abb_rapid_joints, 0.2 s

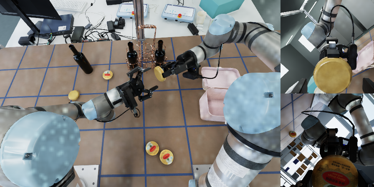R joints 82 -56 77 -22 -35 46, 498 -82 292, -47 88 0, -62 -33 71, 72. L joints -100 -122 -124 66 37 44, 485 -57 291, 48 -88 0, -62 -34 -71, 88. Camera 183 -16 789, 41 4 -91, -2 -100 -5
T_ROB_R: MoveAbsJ [82.1,-56.0,76.5,-22.4,-35.4,45.7], vmax, fine, tool0;
T_ROB_R: g_MoveTo 71.9;
T_ROB_L: MoveAbsJ [-100.0,-121.6,-124.3,65.8,36.9,44.1], vmax, fine, tool0;
T_ROB_L: g_MoveTo 88.2;

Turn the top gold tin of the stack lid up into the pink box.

T_ROB_R: MoveAbsJ [81.1,-55.5,74.7,-20.8,-36.4,45.6], vmax, fine, tool0;
T_ROB_R: g_MoveTo 31.6;
T_ROB_L: MoveAbsJ [-98.3,-119.7,-126.1,65.7,35.3,44.1], vmax, fine, tool0;
